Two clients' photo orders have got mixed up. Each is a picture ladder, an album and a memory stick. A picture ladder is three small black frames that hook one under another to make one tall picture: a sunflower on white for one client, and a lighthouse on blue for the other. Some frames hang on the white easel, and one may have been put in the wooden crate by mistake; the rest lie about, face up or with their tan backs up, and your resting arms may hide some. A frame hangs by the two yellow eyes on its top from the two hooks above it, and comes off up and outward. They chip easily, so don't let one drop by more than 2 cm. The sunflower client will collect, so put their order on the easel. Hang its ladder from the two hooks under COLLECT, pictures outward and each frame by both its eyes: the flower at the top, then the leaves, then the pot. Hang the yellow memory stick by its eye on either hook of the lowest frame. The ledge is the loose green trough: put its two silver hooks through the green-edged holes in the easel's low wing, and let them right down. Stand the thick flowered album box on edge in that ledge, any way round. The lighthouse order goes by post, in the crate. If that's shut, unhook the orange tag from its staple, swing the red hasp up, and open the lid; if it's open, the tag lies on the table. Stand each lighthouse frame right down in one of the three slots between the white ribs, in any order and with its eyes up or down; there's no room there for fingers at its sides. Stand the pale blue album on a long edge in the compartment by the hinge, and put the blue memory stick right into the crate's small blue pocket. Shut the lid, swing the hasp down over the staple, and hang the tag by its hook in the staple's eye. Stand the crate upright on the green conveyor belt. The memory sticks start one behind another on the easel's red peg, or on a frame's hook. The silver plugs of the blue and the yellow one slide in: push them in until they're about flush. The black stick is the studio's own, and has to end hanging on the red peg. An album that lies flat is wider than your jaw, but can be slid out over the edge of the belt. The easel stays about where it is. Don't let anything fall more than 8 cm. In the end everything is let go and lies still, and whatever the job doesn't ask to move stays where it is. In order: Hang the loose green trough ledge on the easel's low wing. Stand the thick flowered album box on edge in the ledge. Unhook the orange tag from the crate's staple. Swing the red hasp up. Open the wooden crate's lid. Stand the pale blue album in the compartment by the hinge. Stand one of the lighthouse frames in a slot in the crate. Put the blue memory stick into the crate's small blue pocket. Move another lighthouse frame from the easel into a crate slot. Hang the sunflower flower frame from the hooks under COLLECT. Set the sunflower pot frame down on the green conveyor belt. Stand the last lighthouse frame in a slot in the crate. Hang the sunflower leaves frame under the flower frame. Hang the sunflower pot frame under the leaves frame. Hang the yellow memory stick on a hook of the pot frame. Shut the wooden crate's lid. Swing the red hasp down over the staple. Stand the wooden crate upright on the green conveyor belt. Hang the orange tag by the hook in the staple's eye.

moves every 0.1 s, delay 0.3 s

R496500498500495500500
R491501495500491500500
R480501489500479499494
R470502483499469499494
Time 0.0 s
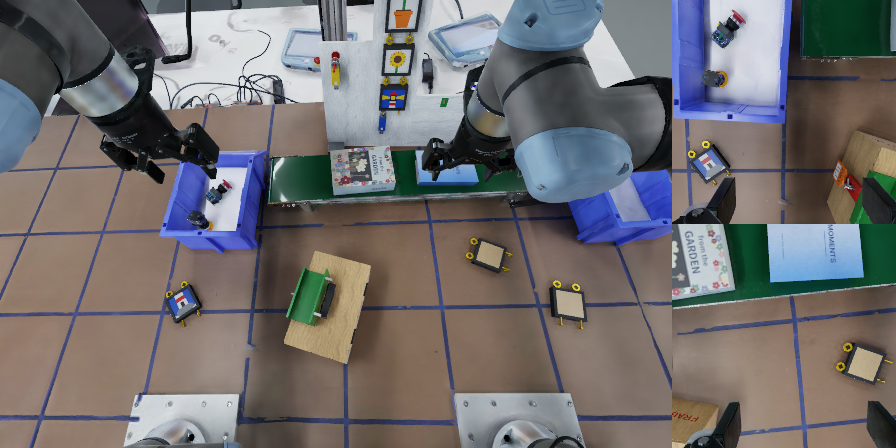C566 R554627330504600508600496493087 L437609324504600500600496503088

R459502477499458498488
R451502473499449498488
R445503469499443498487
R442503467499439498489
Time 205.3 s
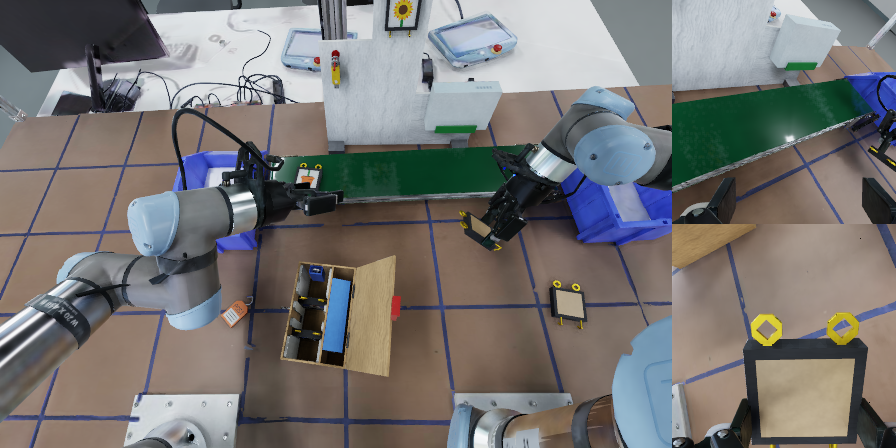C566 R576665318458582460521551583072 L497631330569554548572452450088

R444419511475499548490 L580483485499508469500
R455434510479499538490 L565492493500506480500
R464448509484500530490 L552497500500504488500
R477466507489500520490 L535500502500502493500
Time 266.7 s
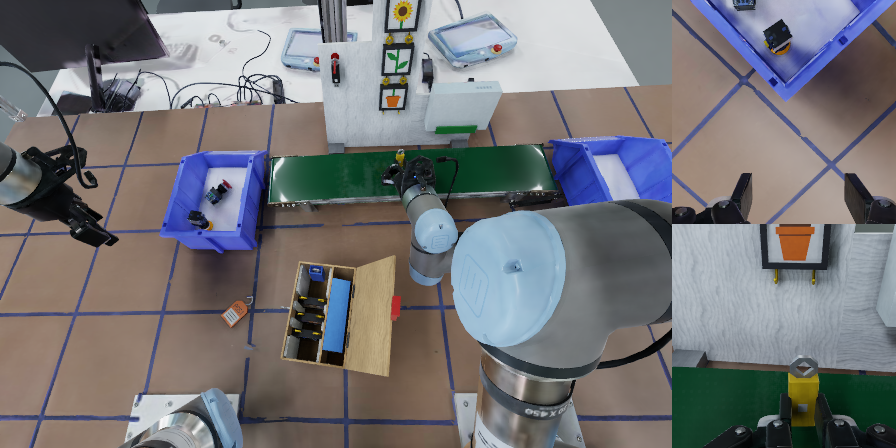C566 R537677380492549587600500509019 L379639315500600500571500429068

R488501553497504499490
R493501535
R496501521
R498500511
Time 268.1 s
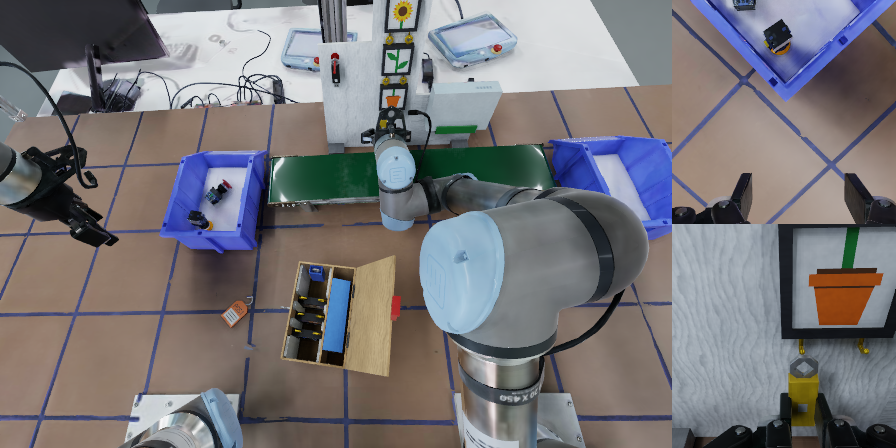C566 R529677407501556583600499499019 L379639315500600500571500429068

R500498501
hold
hold
hold
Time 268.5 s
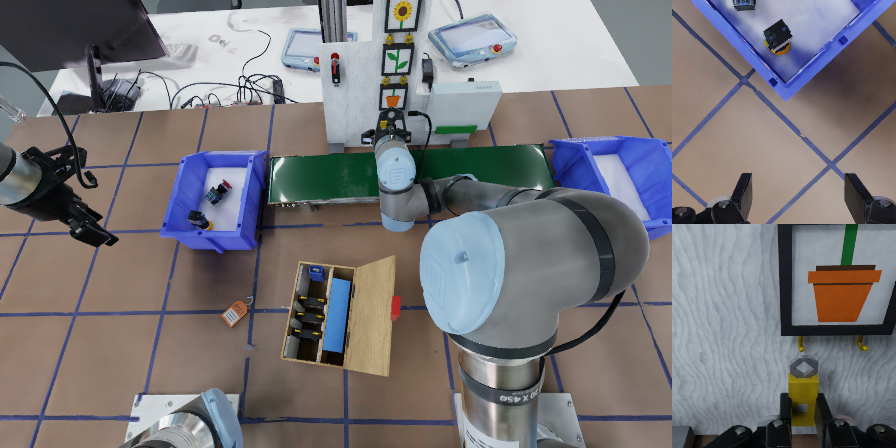C566 R529677406501556583600499499019 L379639315500600500571500429068

hold
R501499501498500500490
R501499501495500500490
R501499501493500500490
R501498502491500500490
R501498502490500500490
R500498502490500501490
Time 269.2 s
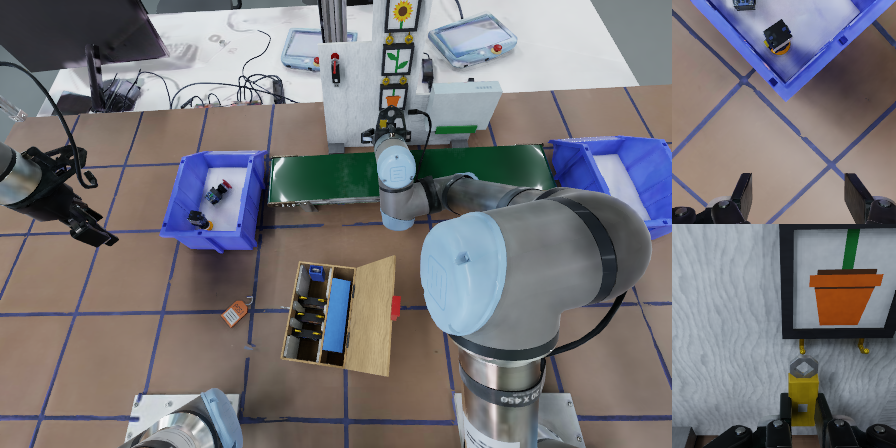C566 R529677407501557582600499499019 L379639315500600500571500429068

R500500504492501501490
R500501505494501500490
R500503506496501500490
R501504507
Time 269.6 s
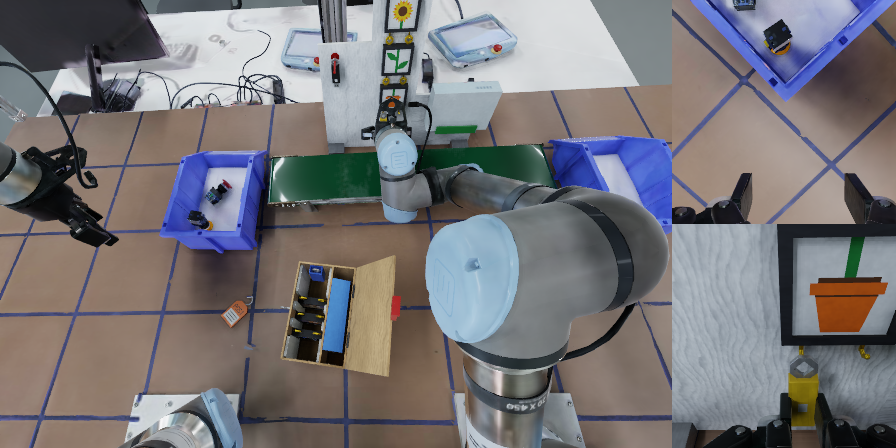C566 R529676407501564577600499500019 L379639315500600500571500429068

R501505507500500500490
R501507507502500500490
R501508506504500500490
R500507506505500500490
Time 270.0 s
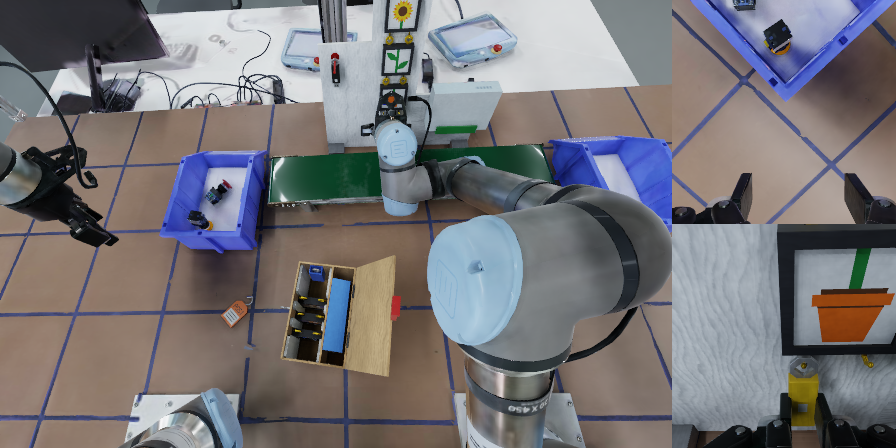C566 R529676408501566575600499499019 L379639315500600500571500429068

R500507505506500500490
R501506505507500500490
R501506504507500500490
R501505504507500500490
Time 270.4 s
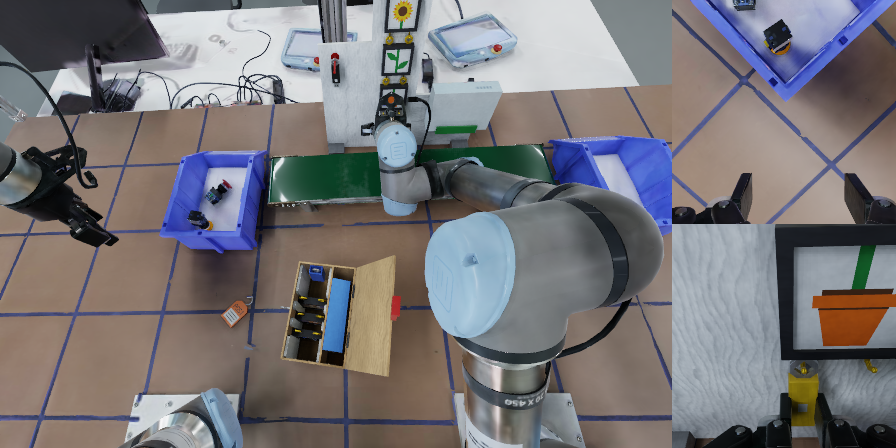C566 R529677410501565576600500499019 L379639315500600500571500429068

R501506503507500500490
R500506502507500500490
R500507502506500500490
R500507501505500500490
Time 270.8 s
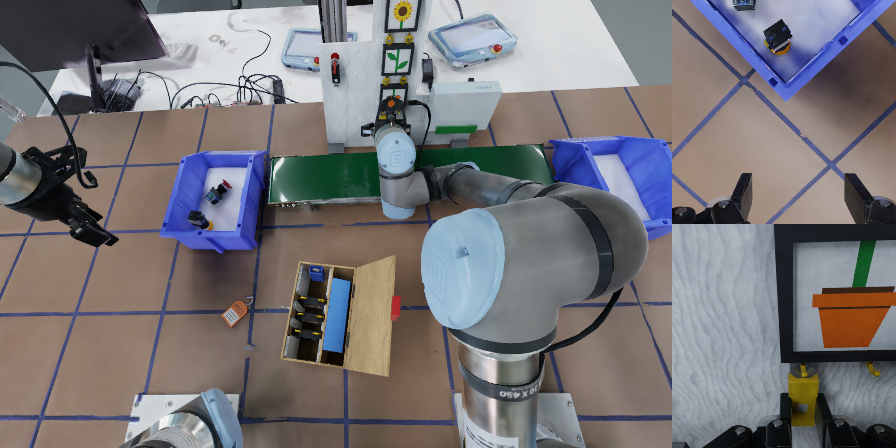C566 R529678412501560580600500499019 L379639315500600500571500429068

R500506500504500500490
R500506499
R500505499
R500505499
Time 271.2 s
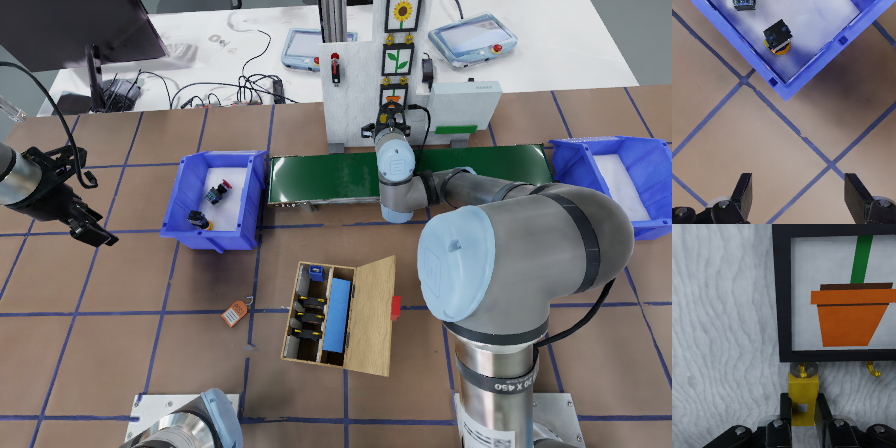C566 R529678413501555583600500499019 L379639315500600500571500429068

R500504499
R500504499
R500503499
R500502499
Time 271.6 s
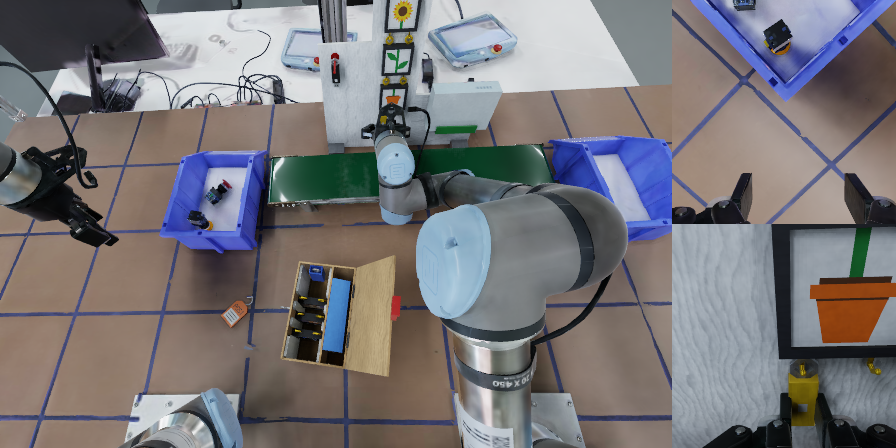C566 R529679413501554584600500499019 L379639315500600500571500429068

hold
hold
hold
hold
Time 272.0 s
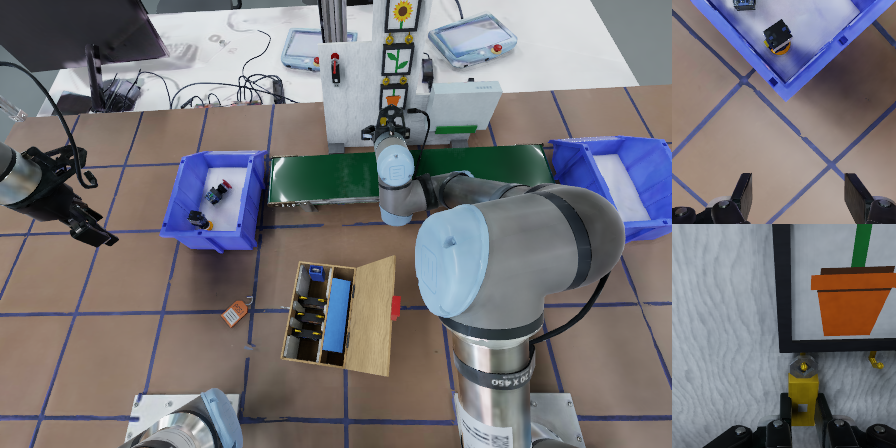C566 R529680412501554584600500499019 L379639315500600500571500429068

R500499500499500500516
R500499500499500500516
R500499500499500500516
R500499500500500500516
R500497493500500500512
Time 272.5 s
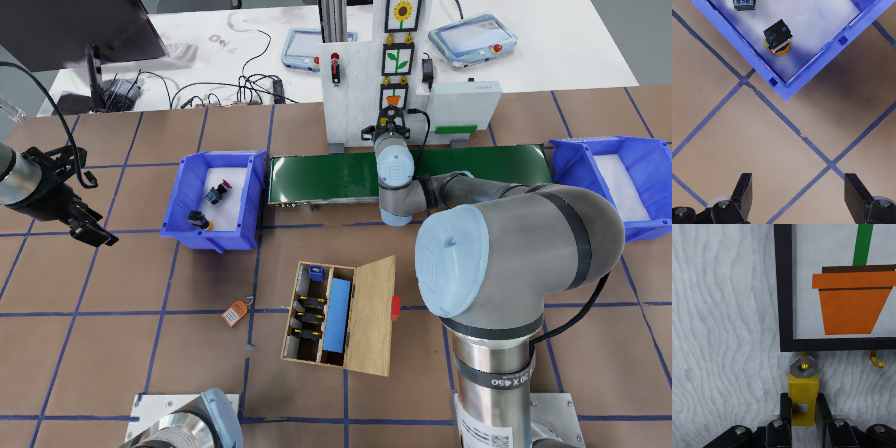C566 R529680412501554584600500499019 L379639315500600500571500429068

R500495485
R500491466500498499500
R500488449500497499500
R502479431497489496500
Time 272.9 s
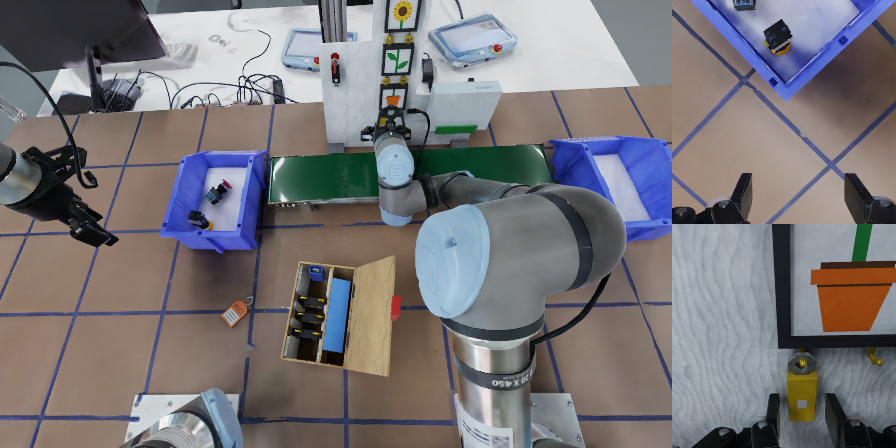C566 R529680412501555584600500499035 L379639315500600500571500429068

R503471417494481494500
R505464408492473492493
R507460403490468491493
R507459400489465490488
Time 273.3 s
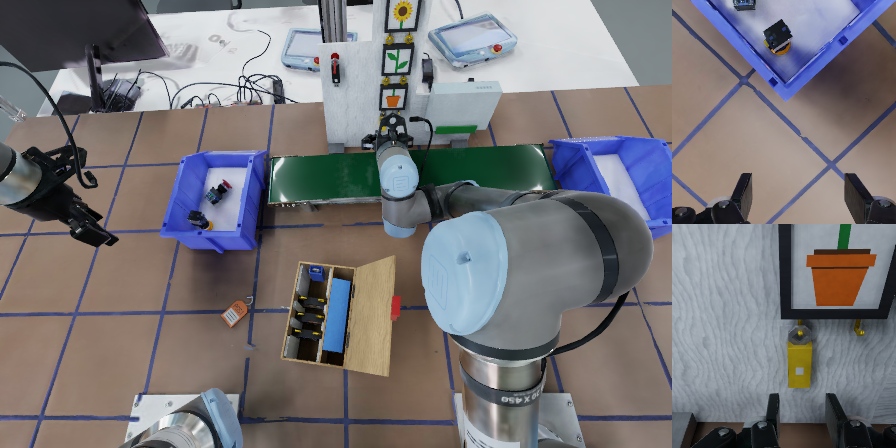C566 R529677401499556583600498503035 L379639315500600500571500429068

R507458399489463490488
R507457398488463490489
R507457397488462490491
R507457397488462490490
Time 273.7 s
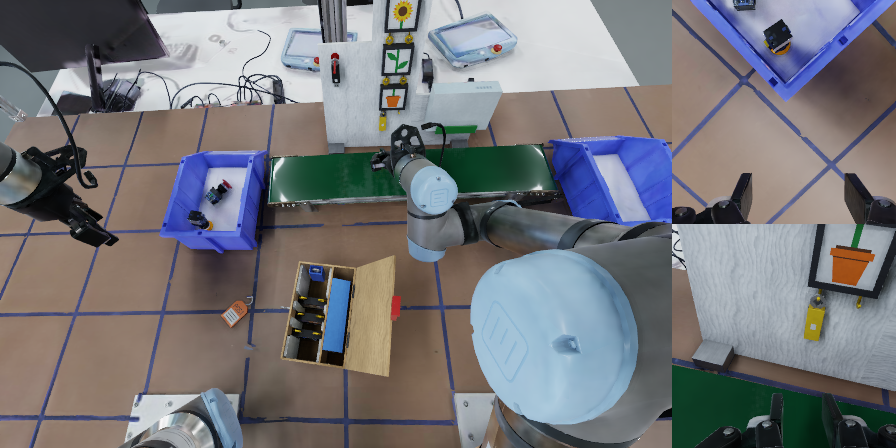C566 R530668379483563576596492528029 L379639315500600500571500429068

R508457397488462490491
R508457397488462490490
R508456397488463490490
R508456396488463490490
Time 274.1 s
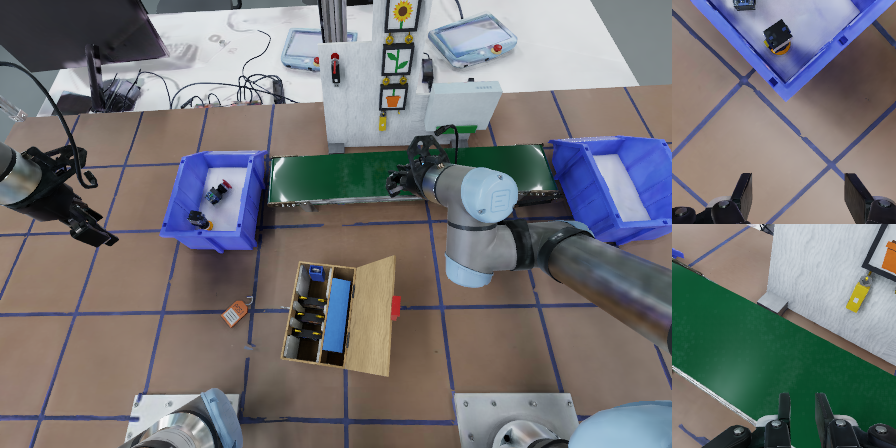C566 R531658355468573560582489557020 L379639315500600500571500429068

R508456396488463490491
R508457397489463490490
R508456399489463491491
R507460409490467492492
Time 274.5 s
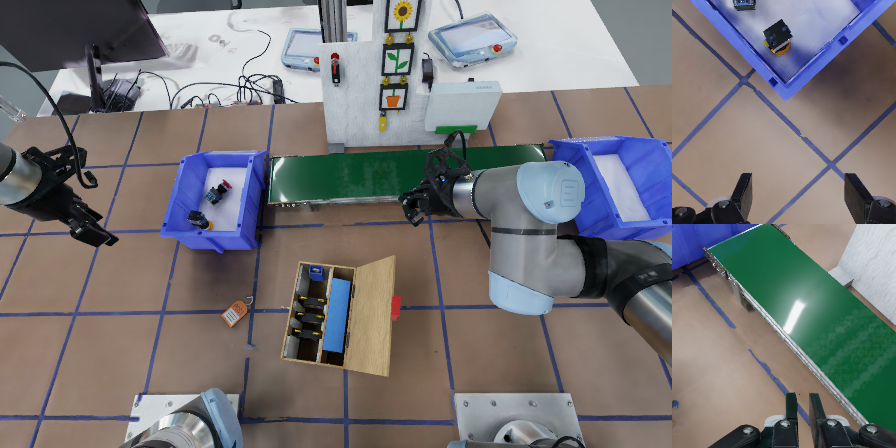C566 R533647330459582540559490580011 L379639315500600500571500429068

R507464419491470493493
R502479438493477494500
R498492453495482495500
R494506471497489497500
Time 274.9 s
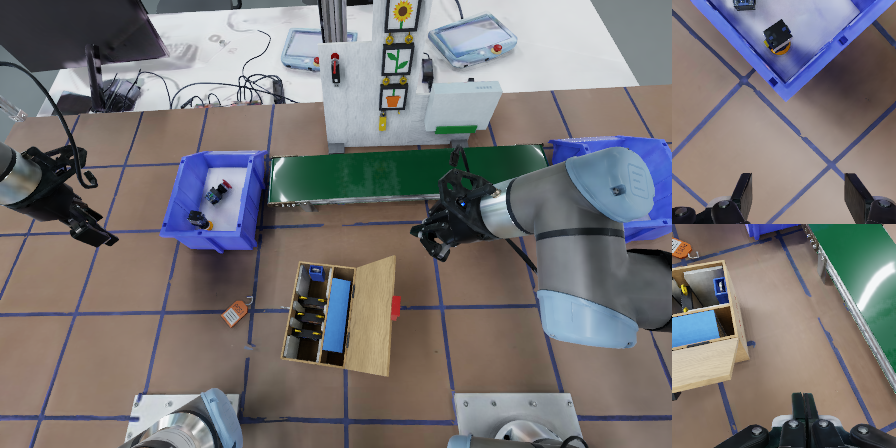C566 R534639309456587521535494594003 L379639315500600500571500429068

R491515484498493498500
R492514492499496499500
R495512497
R497507499
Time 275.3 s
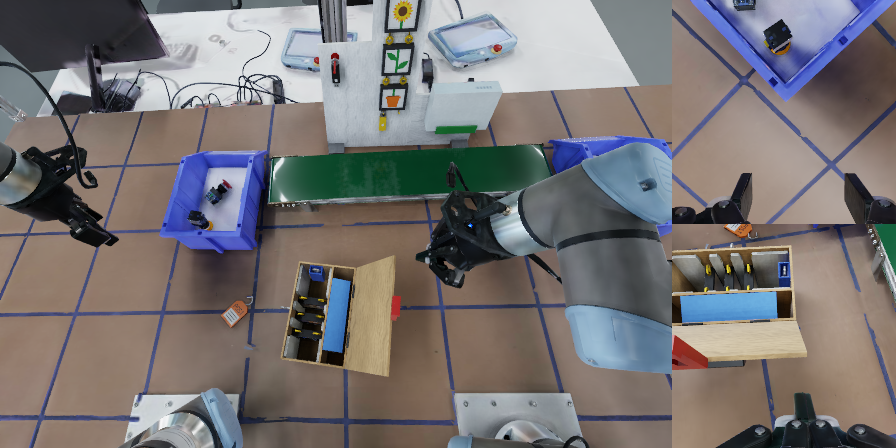C566 R534634294458590508516499599000 L379639315500600500571500429068

R499504500
R499502500
hold
hold
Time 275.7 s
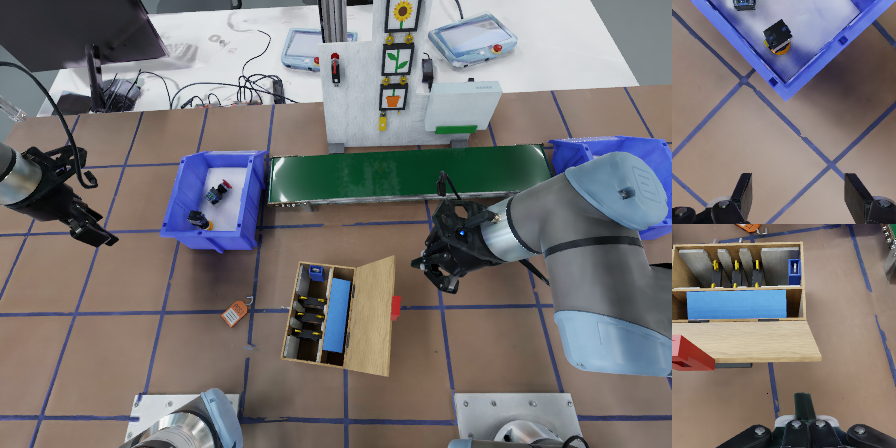C566 R532637293458591506513500599000 L379639315500600500571500429068

hold
hold
hold
R497508501
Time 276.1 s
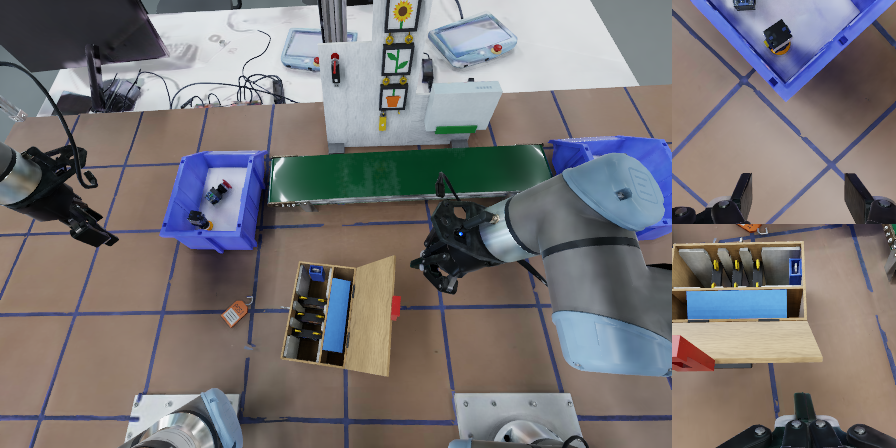C566 R532638293458591506513500599000 L379639315500600500571500429068

R494516501
R489526501
R485534501
R482527501500500499500
R480517501500500497500
R477504502499500495500
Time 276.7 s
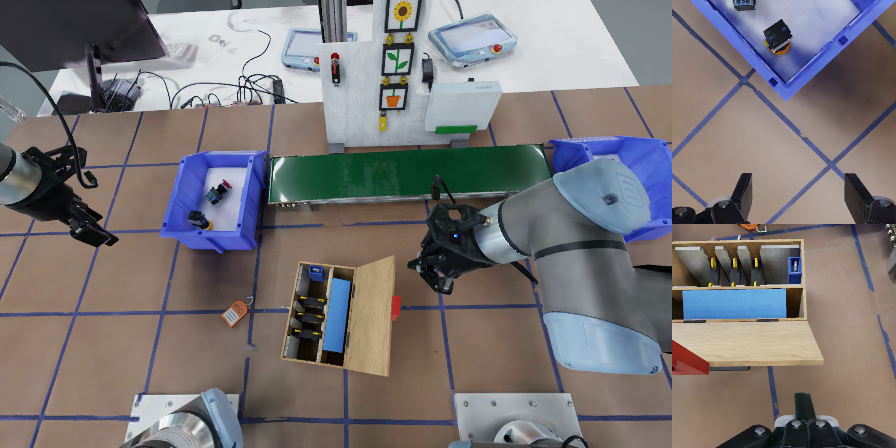C566 R531641293458591506513500599000 L379639315500600500571500429068

R475494503499500493500
R472486504499500492500
R469483505499500490500
R468483505499500490500
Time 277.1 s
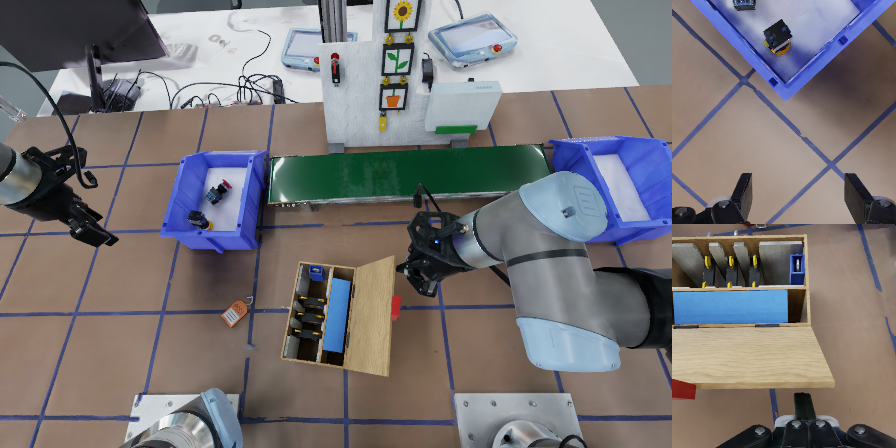C566 R526646293460592505513500599000 L379639315500600500571500429068

R469485504499500490500
R476489503499500493500
R484493502500500495500
R491495501
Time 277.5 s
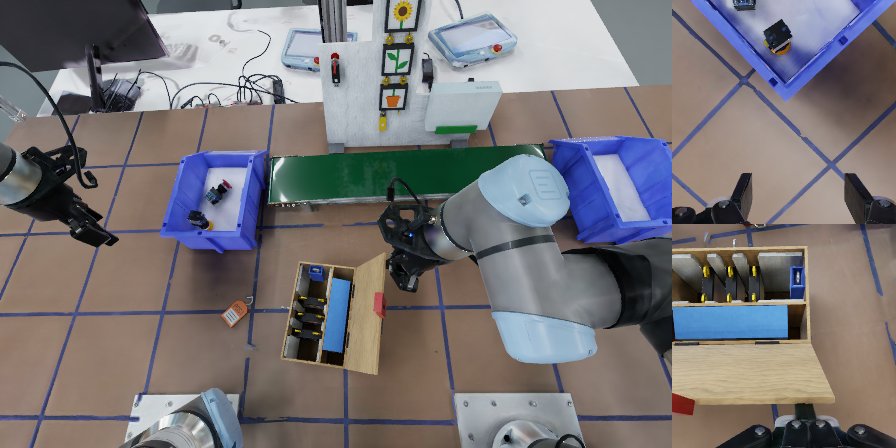C566 R519643294467594504513500599000 L379639315500600500571500429068

R495497501
R498498501
R499498501
hold
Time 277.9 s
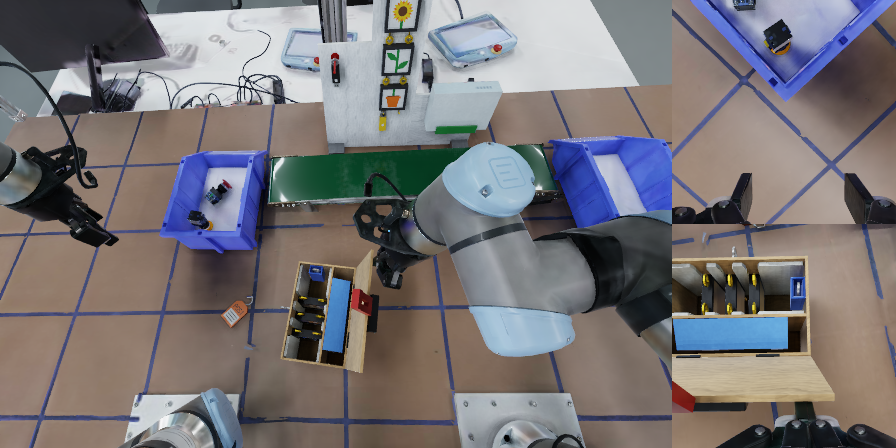C566 R515641295472596504513500599000 L379639315500600500571500429068

hold
hold
hold
hold
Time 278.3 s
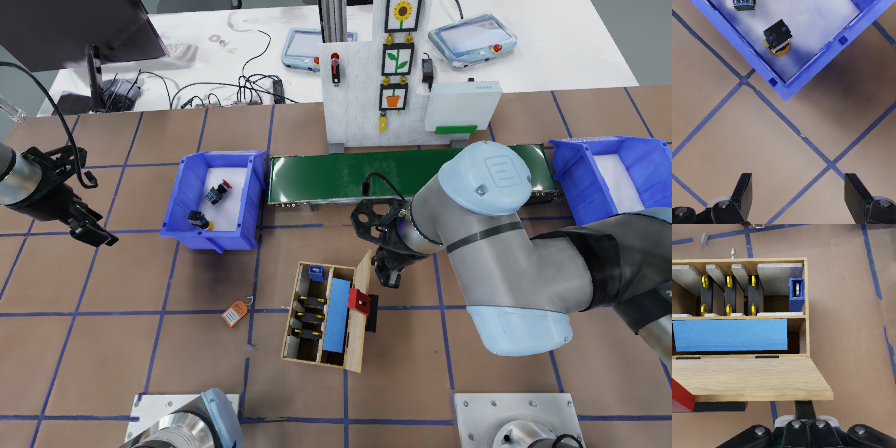C566 R514640295472596504513500599000 L379639315500600500571500429068

R492500500499500498500
R485499501499500496500
R467499504499501490500
R452501506498500486500
R440508507498500482500
R433515508498500479500
R432528508498500480500
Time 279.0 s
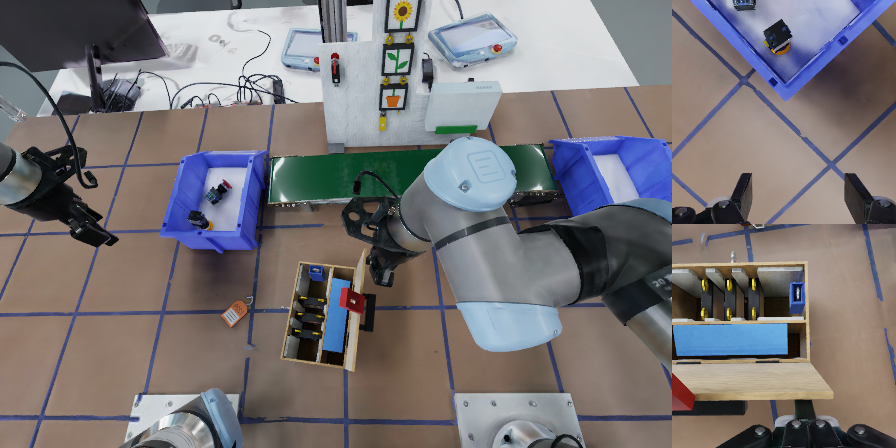C566 R511640296476597503513500599000 L379639315500600500571500429068

R434538507498500482500
R440549506499500487500
R446557505499500492500
R455557504500500496500
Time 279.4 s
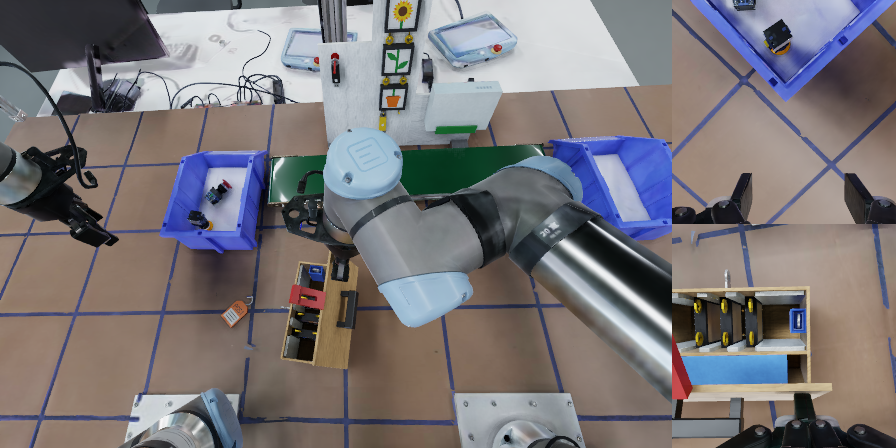C566 R496643298491600501513500599000 L379639315500600500571500429068

R463555504
R474545503
R482535502
R489526501
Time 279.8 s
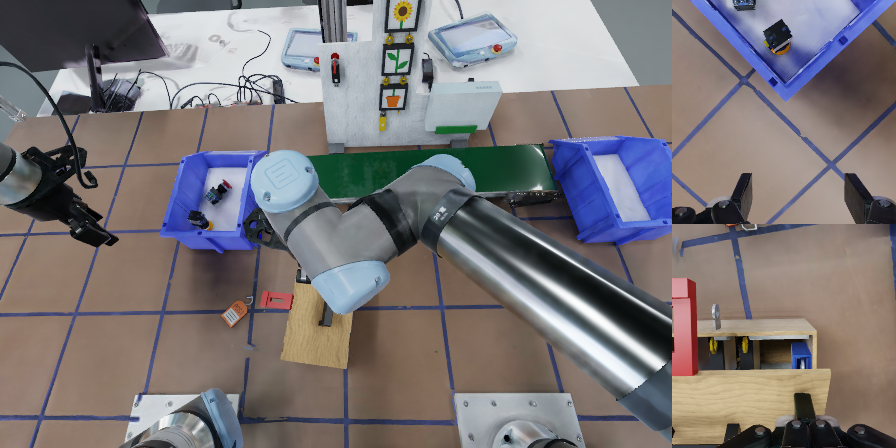C566 R483655300500600500513500599000 L379639315500600500571500429068

R493519500
R496512500
R498508499
R499505499
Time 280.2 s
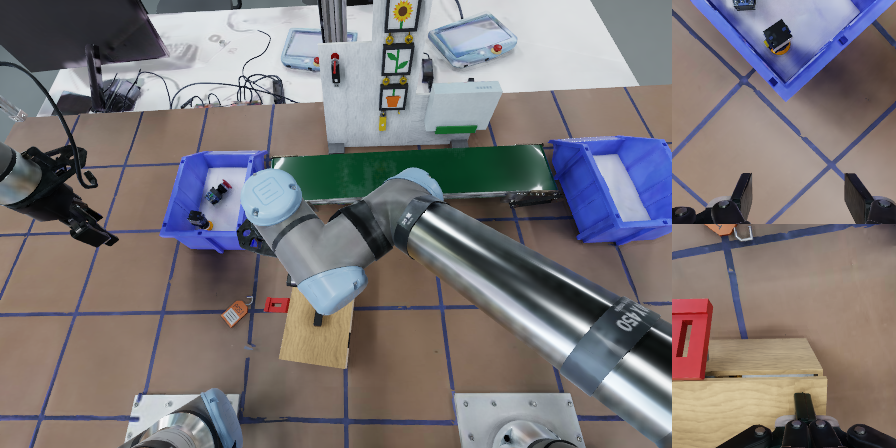C566 R478664300500600500513500599000 L379639315500600500571500429068

R500503499
R500502499
hold
hold
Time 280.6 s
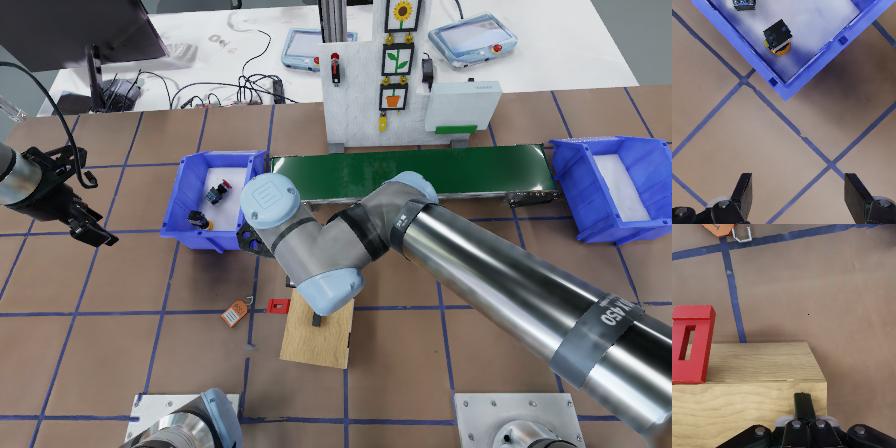C566 R477666301500600500513500599000 L379639315500600500571500429068

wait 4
R500494500
R500487500
R494485496496501498500
R488483492493501497500
R475489482486502494500
R464497473480502491500
R453503465473503488500
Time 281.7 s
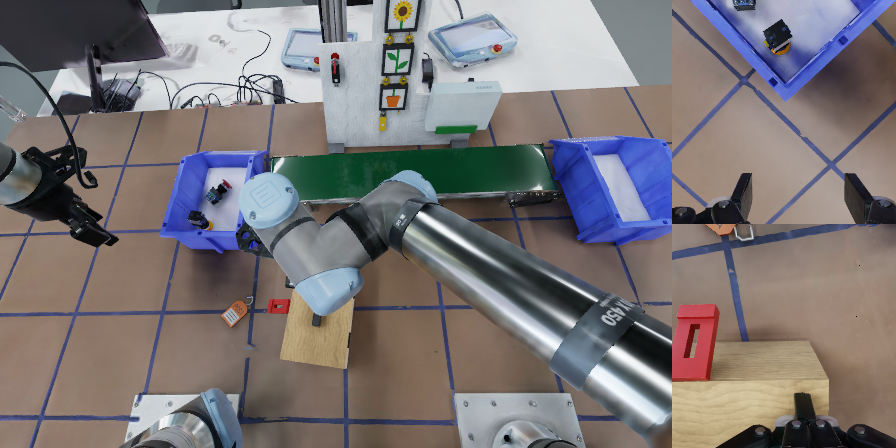C566 R477665300501600499513501599000 L379639315500600500571500429068

R446507459469504486500
R450509462472504487500
R457511467475503489500
R472516477483502492500
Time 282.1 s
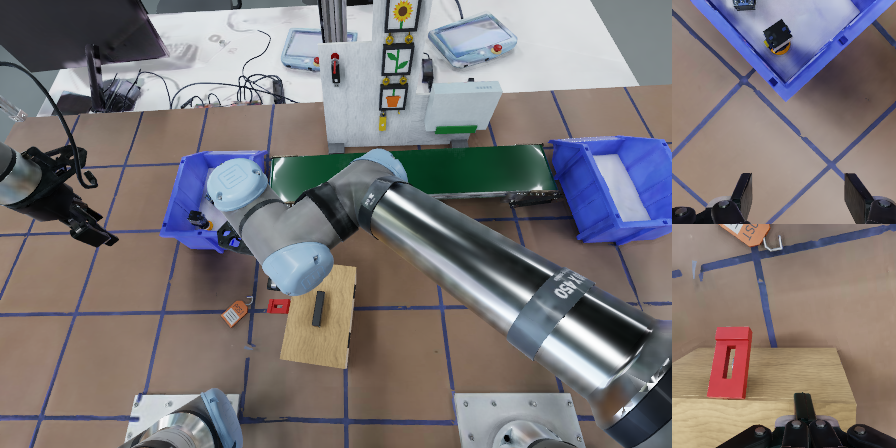C566 R469664295507598484516515598000 L379639315500600500571500429068

R484520486489501495500
R497523492494501497500
R506524495497501497500
R514523496498501496500
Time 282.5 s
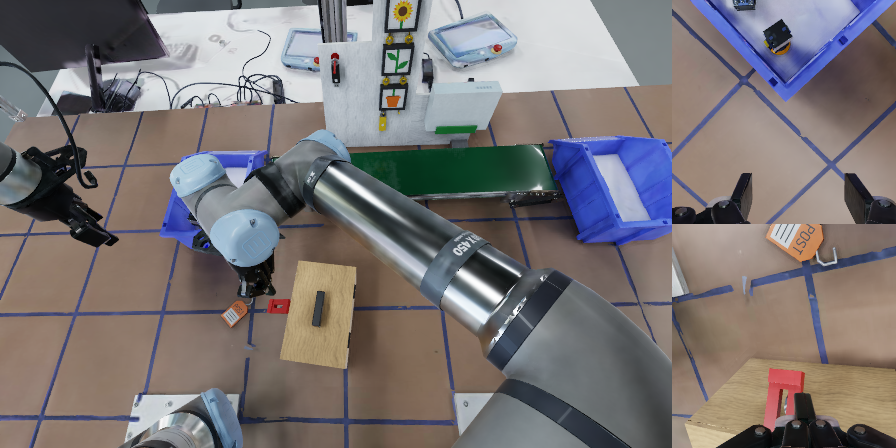C566 R459667287515592465520532592000 L379639315500600500571500429068

R519522497499500494500
R522517498499500494500
R522513498499500494500
R519509499499500495500
